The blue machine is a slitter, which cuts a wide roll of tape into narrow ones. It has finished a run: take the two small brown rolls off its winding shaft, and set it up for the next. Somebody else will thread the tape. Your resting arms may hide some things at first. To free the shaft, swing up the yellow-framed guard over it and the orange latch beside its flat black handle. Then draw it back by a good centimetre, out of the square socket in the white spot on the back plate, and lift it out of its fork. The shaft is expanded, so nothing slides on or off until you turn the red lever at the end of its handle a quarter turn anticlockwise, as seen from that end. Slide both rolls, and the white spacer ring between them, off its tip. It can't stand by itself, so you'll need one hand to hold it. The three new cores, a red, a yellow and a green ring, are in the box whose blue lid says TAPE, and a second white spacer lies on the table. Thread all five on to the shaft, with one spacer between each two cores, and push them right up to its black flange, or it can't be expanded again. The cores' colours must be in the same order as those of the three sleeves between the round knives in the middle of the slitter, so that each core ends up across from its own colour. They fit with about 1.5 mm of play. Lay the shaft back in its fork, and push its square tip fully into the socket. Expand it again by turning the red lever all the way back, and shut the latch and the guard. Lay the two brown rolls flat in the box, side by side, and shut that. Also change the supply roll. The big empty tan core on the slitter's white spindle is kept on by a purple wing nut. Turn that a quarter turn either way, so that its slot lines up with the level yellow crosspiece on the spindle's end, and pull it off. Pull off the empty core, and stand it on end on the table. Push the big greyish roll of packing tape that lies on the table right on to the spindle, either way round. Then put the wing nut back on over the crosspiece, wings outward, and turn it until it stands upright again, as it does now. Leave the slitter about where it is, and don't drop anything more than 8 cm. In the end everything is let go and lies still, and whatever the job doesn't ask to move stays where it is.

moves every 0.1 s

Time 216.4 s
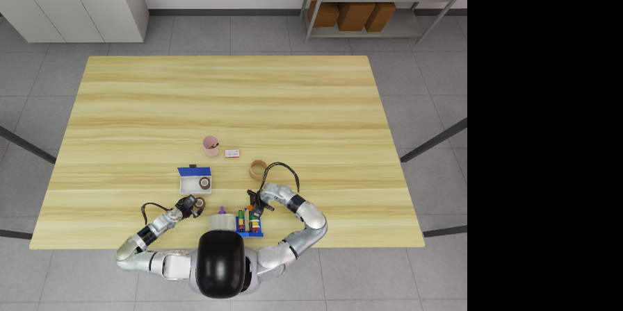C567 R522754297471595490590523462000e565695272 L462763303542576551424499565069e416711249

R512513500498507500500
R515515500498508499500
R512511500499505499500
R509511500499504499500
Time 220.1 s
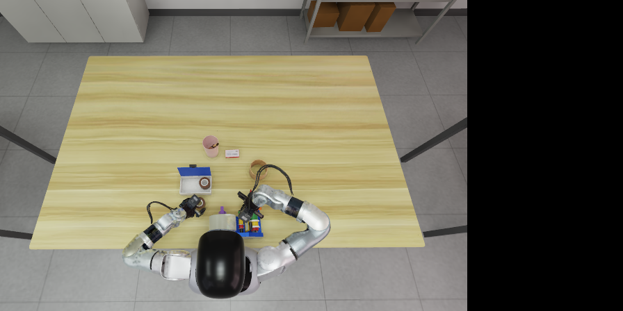C567 R508739288460590484581527448000e565689271 L464771305541577549423500564063e419717251

R498498500 L501499502501500500488
R498498500 L501499502501500500488
R499498499 L501499502501500500488
R499498499 L501499502501500500488
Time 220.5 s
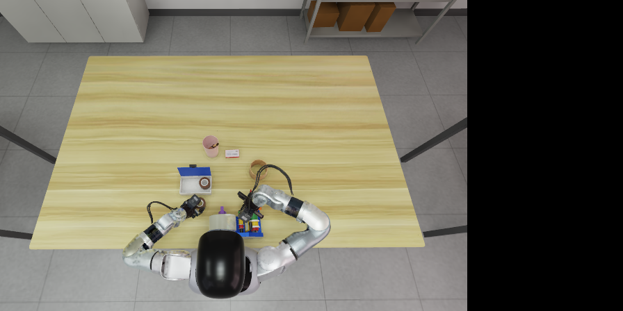C567 R508739288459590484581527448000e565689271 L464771305541577549424500564052e419717252

R499498500 L500499502501500500494
L500499501500500500494
R501509500498504502500 L499484502500500500494
R502518500496508503500 L499470502500500500504
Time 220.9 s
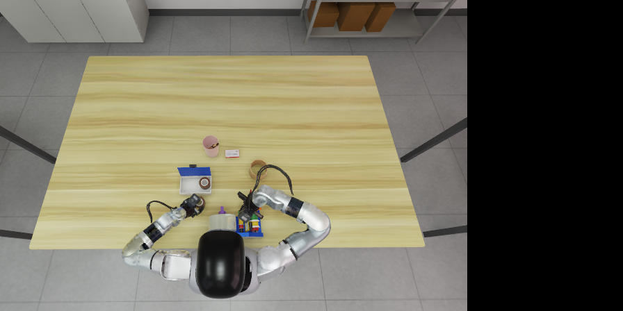C567 R507740287457588483579528445000e565690271 L464768306540577550424498564052e418716252

R504522500495509503500 L501465501
R510514502496509502500 L498471511
R515506502496510502500 L493476522
R517502501495510503500 L487479530
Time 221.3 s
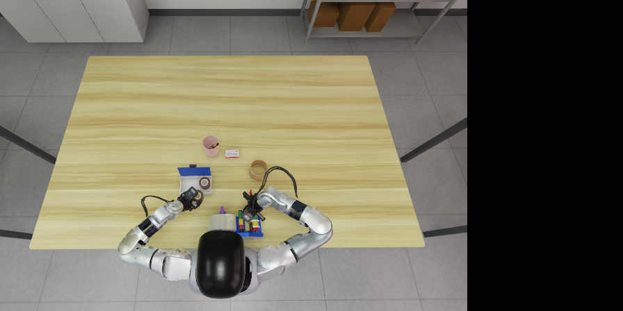C567 R511744288451586484571528435000e567692268 L463757311541576550424498565052e417710256

R518503499494510504500 L483484532
R521505500493510503500 L481487534498498499500
R523506500493510503500 L480490535
R525511500492511504500 L483509527
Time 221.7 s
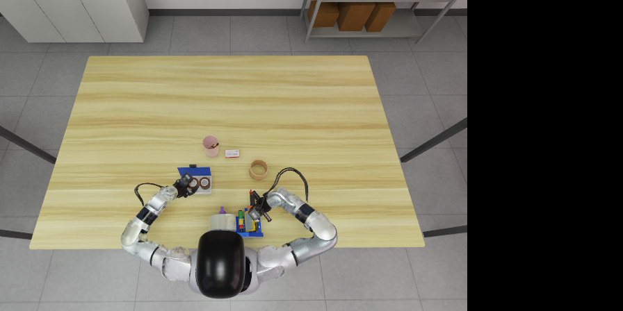C567 R517745288445582485561527425000e570691263 L458752323542576550424500565052e419709262

R526515500492513504500 L486524519
R519513499494509503500 L491522510
R515515499494509503500 L493509506
R513517499494509503500 L496501503
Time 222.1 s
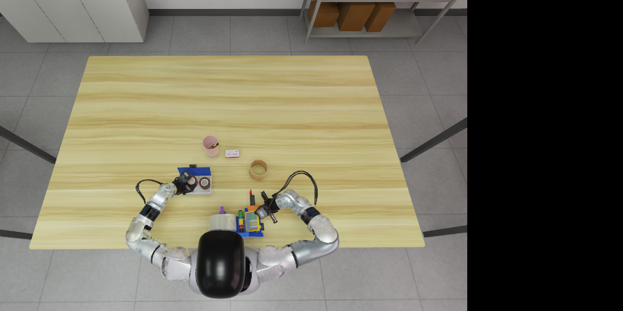C567 R523749289439578486550525417000e571693260 L455759327541577549423500564052e421711265

R514519499494510502500 L499500501
R509513499496506501500
R507512498496506501500
R505512498496506501500
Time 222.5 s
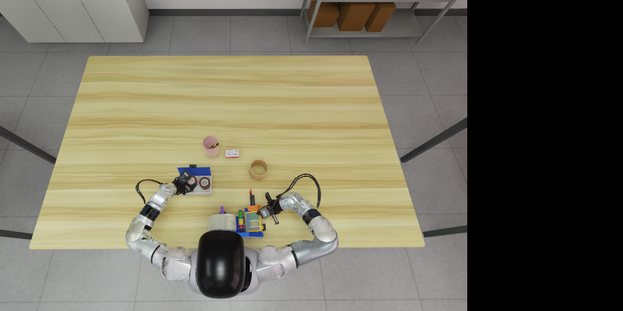C567 R525753289436576488543523412000e571695260 L455759327541577549423500564052e421711265

R505513498496506501500
R504512498496505501500
R504512497496505501500
R504512497496505501500
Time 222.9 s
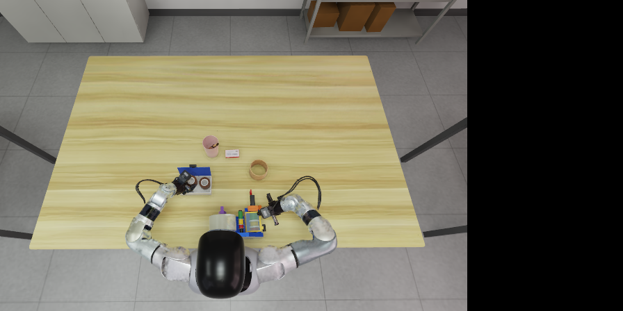C567 R526756289434574490537521410000e571697260 L455759327541576550423500564052e421711265

R504511497496504500500
R504508497497503500500
R504507497497502499500
R504507496497502498500
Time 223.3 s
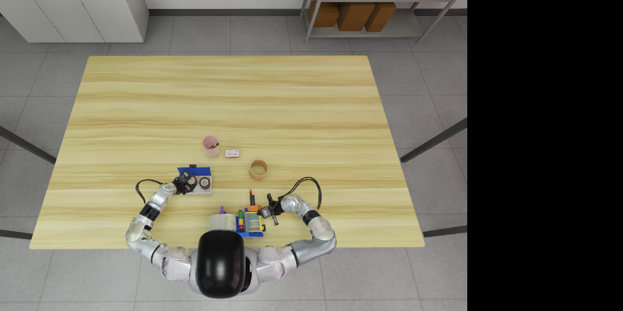C567 R526757290432572491535521409000e571698261 L455759327541576550423500564052e421711265

R504506496497501498500
R504506495497501498500
R504507496497501497500
R504506496497501498500
R504506496498501498500e501504496
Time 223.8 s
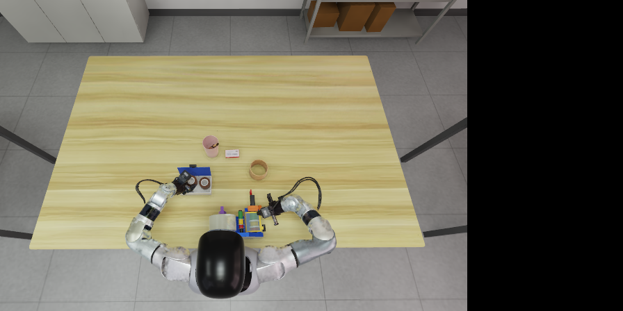C567 R526757290431572491534521408000e571698260 L455759327541576550423500564052e421711265

R503506496498501498500
R503505497498500497500
R504506497498499496500
R503506496498499497500
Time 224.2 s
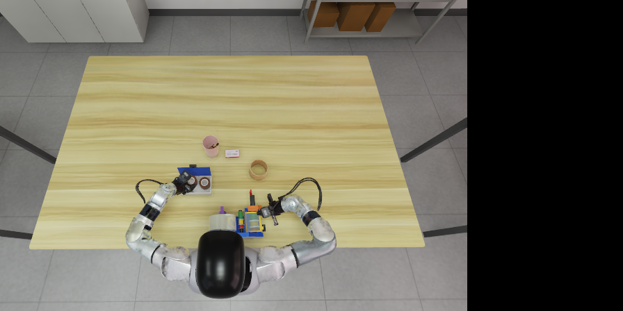C567 R526757290431572491533521408000e571699260 L455759327541576550423500564052e421711265

R503506496
R503505496
R503505496
R503505496
R506500500497505503514 L499503500500493500500
R509494503496511509508 L498506500501486500500
R511490507495514513510 L500509498500485499500
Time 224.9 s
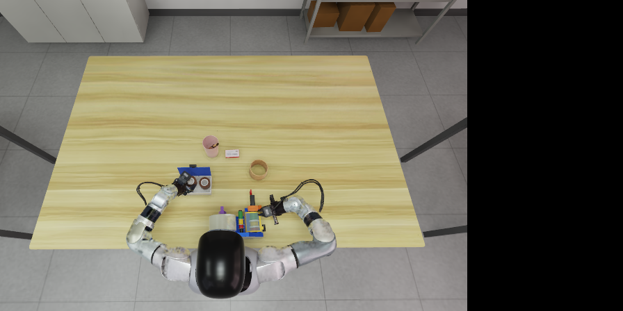C567 R527756290427568494525519405009e571700259 L454761327536577554417499556052e421713264

R511486512496515514505 L500509499500488499500
R504488522498515516510 L500510500500493499500
R499492529498515518507 L501513500500497499500
R499496533498516517511 L500515501
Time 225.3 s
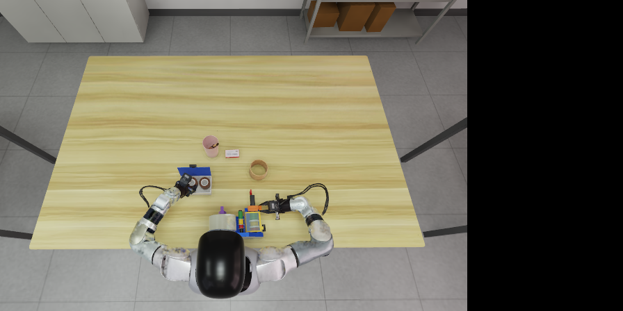C567 R528755296416553504504514401020e570705260 L455764327532576557413501549052e423717263

R502497535499517516508 L499517500
R501498533499517516511 L498512499500500501514
R501499533499517516507 L499506499500501501505
R499501528499517515506 L500503499
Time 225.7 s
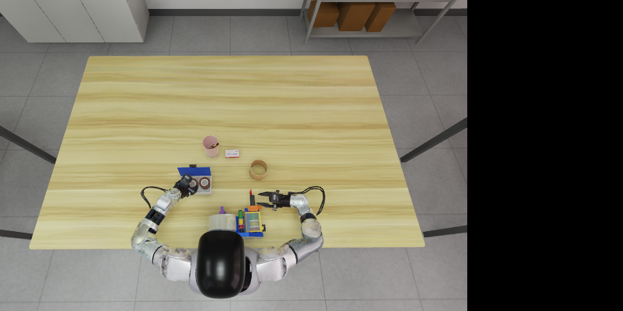C567 R526757307409537519482508402033e565714263 L454768327532575557412500548059e423718263

R497503524499517515500 L500503498
R494504518499516515500 L500502499
R493504515499516515500
R497501509500511509500 L500489499
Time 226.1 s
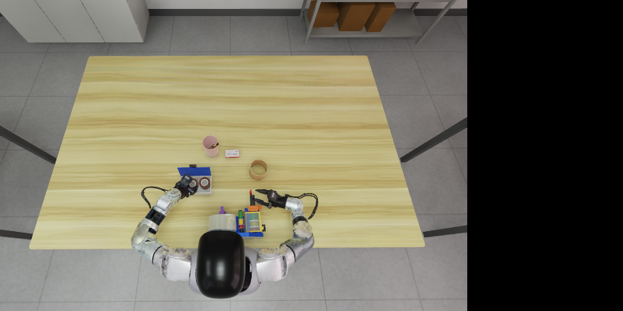C567 R523760312409522535464499407035e561722263 L454768327532576557413500549057e423718263

R501497506502506504500 L500477499
R502496504502502501500 L503464500500498499494
R501496502 L504459501500497499494
R501497502 L504470500499498499493
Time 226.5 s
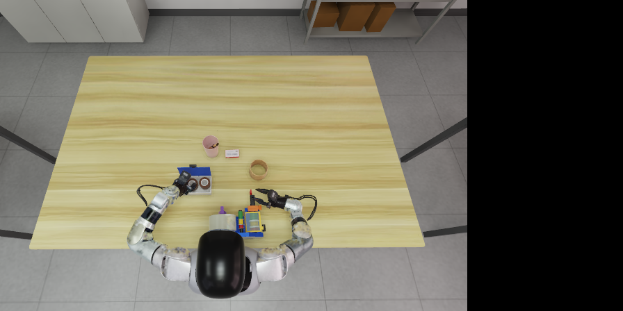C567 R523760313410520538461498408035e560723262 L454757328530576558412498547051e422713264

R501497501 L503470500498497499488
R501497501 L503465502498495499488
R501498501 L503463502498495499488
L504466505498495499488
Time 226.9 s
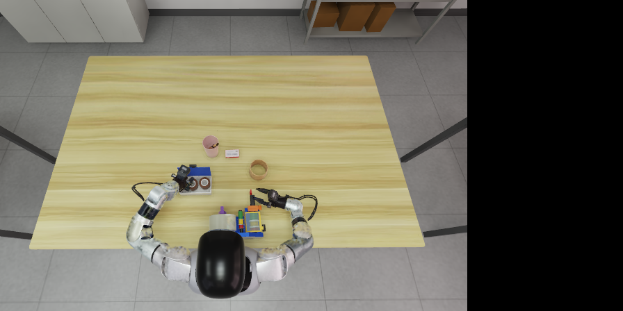C567 R524759313410520539461499408035e560722262 L455745329526576559410499543034e422710267

L505468509497495499488
L505471511497494499488
L503485505497496499489
L503496507497497499488
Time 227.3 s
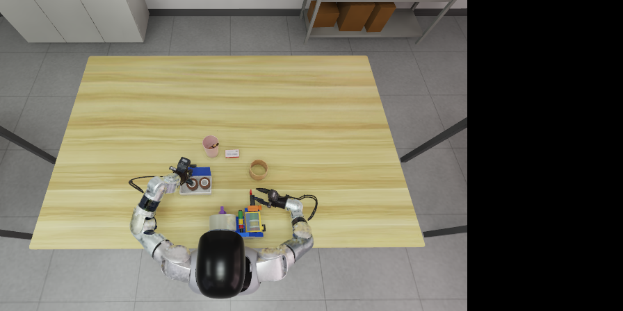C567 R524759313410519539460499408035e560722262 L456736333523577559407499537017e425706273

L504499512498498500490
L505498515499498500492
L501501513499497501494
L501501510499498501495
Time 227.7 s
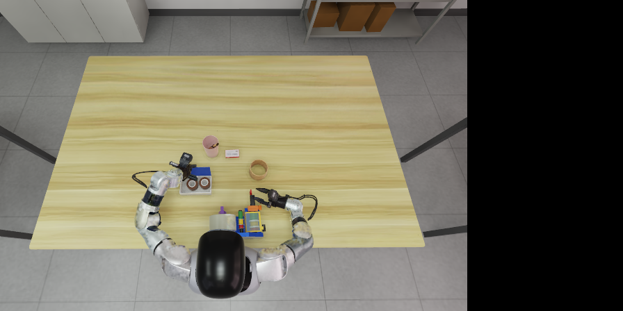C567 R524759313410519539460499408035e560722262 L458736337522578558406500535000e428705277

L502499509
L502498509500499501500
L502498509
L502499509500498500504e504491505
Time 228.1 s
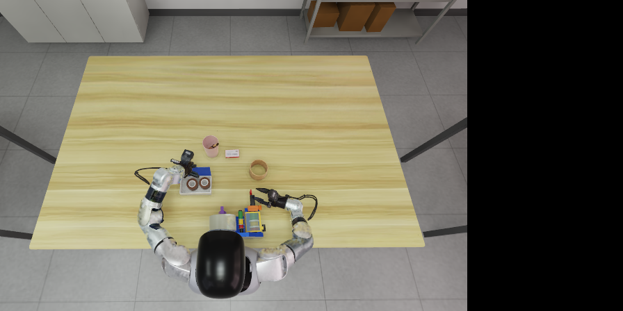C567 R524759313410519539460499408035e560722262 L459736341520579558406499534000e430704279

L502498507e502492504
L503499503
L503499501
L503498501
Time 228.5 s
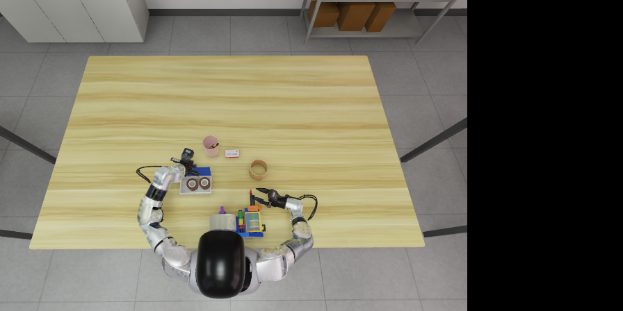C567 R524759313410519539460499408035e560722262 L458737342519579559405499532000e431703280

L503498500
L503497501
L503497500
L503497500
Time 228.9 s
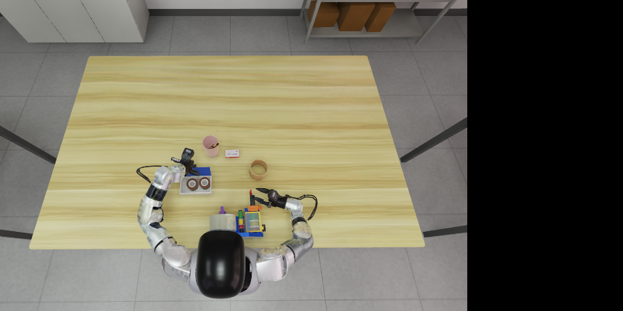C567 R524759313410519539460499408035e560722262 L459736342520579559405500532000e431703280

hold
hold
hold
hold
R496501502 L500500500500500500490
